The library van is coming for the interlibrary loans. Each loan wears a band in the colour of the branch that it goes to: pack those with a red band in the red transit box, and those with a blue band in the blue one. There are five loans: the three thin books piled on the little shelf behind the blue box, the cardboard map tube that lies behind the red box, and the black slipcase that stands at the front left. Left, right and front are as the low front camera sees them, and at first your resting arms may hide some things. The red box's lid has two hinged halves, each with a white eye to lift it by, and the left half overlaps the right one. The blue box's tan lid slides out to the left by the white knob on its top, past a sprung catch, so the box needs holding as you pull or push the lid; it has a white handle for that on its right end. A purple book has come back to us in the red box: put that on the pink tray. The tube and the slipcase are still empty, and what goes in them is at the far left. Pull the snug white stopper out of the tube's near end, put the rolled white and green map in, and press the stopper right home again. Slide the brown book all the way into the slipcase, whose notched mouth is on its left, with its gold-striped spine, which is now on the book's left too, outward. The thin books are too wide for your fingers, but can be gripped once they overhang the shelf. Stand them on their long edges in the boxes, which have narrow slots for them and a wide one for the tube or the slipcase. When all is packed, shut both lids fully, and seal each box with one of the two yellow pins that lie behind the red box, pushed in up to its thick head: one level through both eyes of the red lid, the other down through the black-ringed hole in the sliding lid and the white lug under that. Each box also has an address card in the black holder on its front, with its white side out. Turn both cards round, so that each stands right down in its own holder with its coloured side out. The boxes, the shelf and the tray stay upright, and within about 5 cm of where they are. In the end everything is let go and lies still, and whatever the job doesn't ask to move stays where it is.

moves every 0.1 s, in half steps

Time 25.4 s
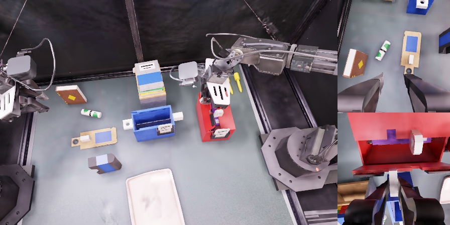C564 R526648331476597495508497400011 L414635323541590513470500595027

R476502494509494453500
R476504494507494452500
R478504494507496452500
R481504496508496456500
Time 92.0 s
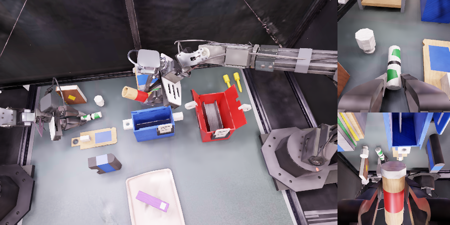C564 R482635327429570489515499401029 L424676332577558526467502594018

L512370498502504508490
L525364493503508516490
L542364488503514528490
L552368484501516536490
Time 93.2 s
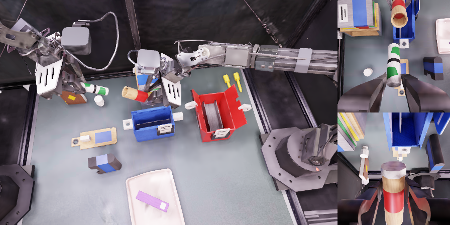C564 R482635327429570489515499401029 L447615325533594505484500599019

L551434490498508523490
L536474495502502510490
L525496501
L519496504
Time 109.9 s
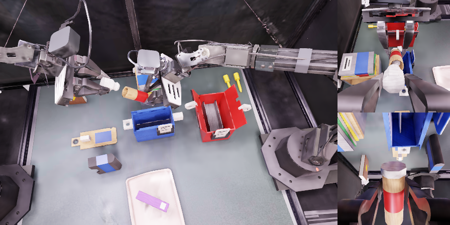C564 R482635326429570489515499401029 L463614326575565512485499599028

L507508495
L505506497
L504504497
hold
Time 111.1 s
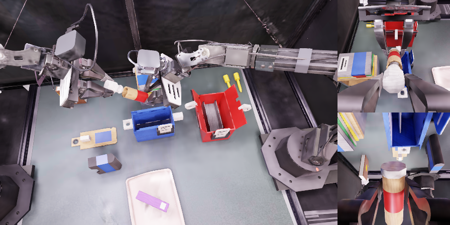C564 R482635326429570489515499401029 L465616325575565511486500599028

L508512500
L508510500
L506506499
hold
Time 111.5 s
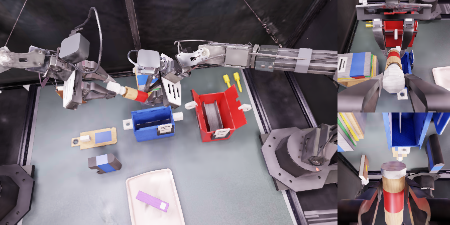C564 R482635326429570489515499401029 L466617325575565511486500599028

hold
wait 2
L504506501498502500490
L509512502
L511516504
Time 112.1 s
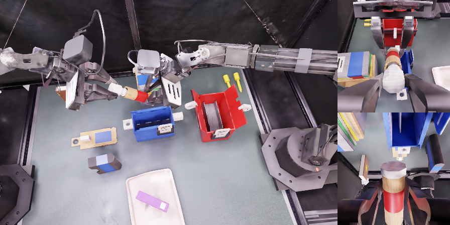C564 R482635326429570489515499401029 L467619325575566509487501599028

L513510504
L515512501
L513512504
L513512504
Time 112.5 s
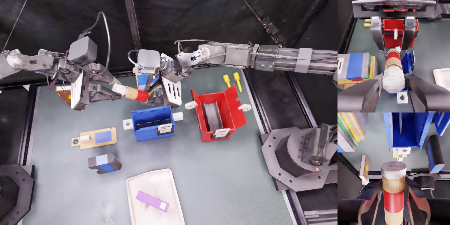C564 R482635327430570489515500401029 L469621326575565510486502599028

L515512501
L511508502
L506502501
R497498496 L506500499
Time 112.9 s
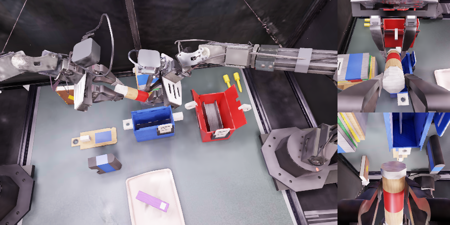C564 R482636327430570489515499401029 L470622326575565510486501599028

R497498496 L506500499
R497498496 L506500499
R497500496 L506500499
R497500496 L506500499
R497498496 L506500499
R497500496 L505500497
R497500496 L505500497
R497498496 L505500497
R497498496 L504500499
R497498496 L505500497
R497498496 L505500497
R497498496 L505500497500502500518
R497498496 L505500497500502500518
L504500499500502500512
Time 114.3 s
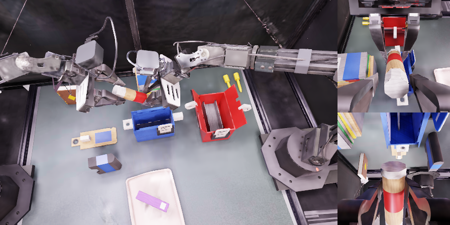C564 R481635325429569489515499401029 L470624326575566509487502599043

R508504509 L500492502
R508504511 L499490504
R506504511 L499492504
R506504509 L499492504
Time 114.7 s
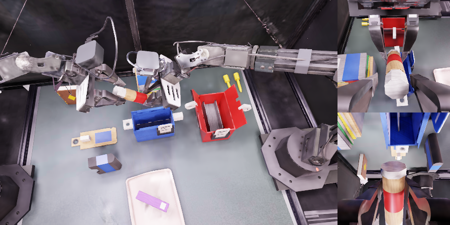C564 R481635325429570488516499401029 L471623326575566508487502599044

R504502507 L476474501
R503502504 L454456495
L457460498
R518500498497514495490 L453470507
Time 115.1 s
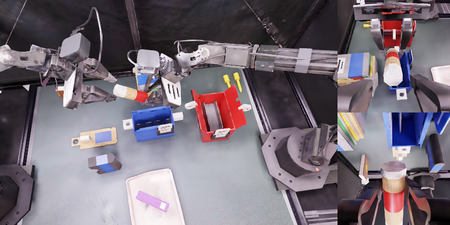C564 R482635326429570489515500401029 L466618325575565509488501599044

R534500497491528487490 L445476511502498498500
R546498493489534486490 L456500527501496494500
R548498486491534485490 L473530540500494490500
R548500486493534483490 L489552545498494488500
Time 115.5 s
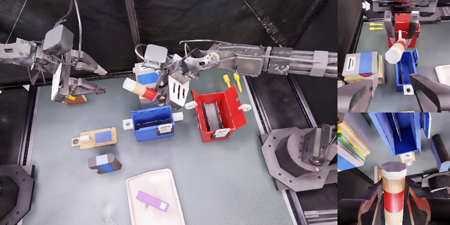C564 R488635327434575498492491401029 L460615329578562511488499599044

R548500486493534483490 L493560548498494488500
R550504486493532483490 L493562548496494489463
R551502488493532483490 L493564546496494489463
R551504490492534481490 L491562547496492489476
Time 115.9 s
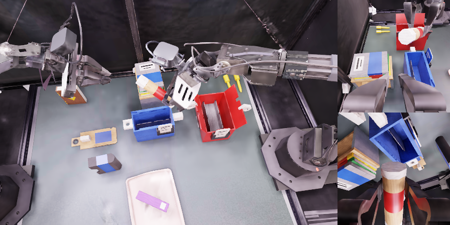C564 R497634326442581508468486406029 L460623338583555513486497599012

R551504490490534482490 L491562547496492489495
R551504488490534482490 L493562546496494489500
R551504490490534482490 L492562544494494489500
R551504490492532481490 L492560544494494489500
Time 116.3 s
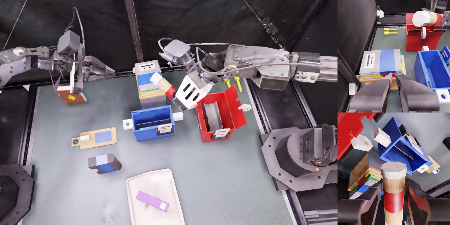C564 R506633325455588514442483420029 L459632349587547517483497598003

R551502490492534481490 L492560542494494489500
R549502490490534482490 L496558542496496489500
R549500490490534482490 L502556540498496488500
R547496493491534484490 L518550531498496490500
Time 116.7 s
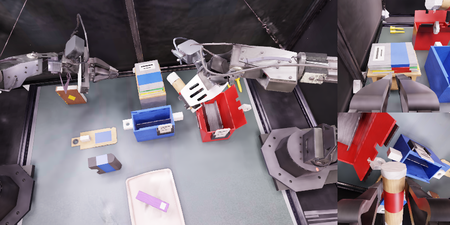C564 R515634324468593516425485435029 L459642355589543518481498598003

R545494491491534484490 L533546522496496493500
R545494491491534484490 L545542513
R545496491491536484490 L554540504
R546496493491536484490 L540524496
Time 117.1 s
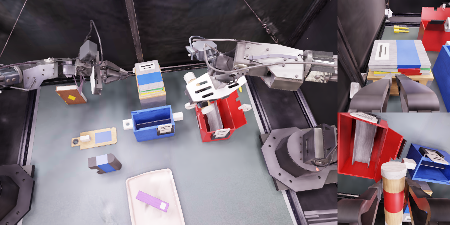C564 R524633322483597514409490459029 L466650360589540520479500598003

R546496493491536484490 L519510494
R550502494491536484490 L507502496
R555510497491536484490 L501500496
R547526501493526487490 L501500496
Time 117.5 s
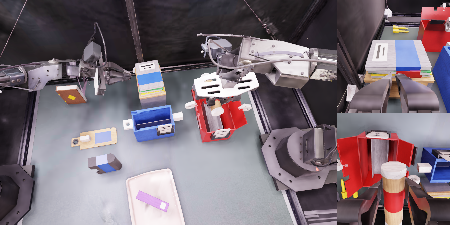C564 R532633321493599511402496480029 L467651360589540520479500598003

R537538503498514490490 L501498496
R527542503498506492490 L501498496
R521536504499504494490 L501500496
R519530504 L501500496
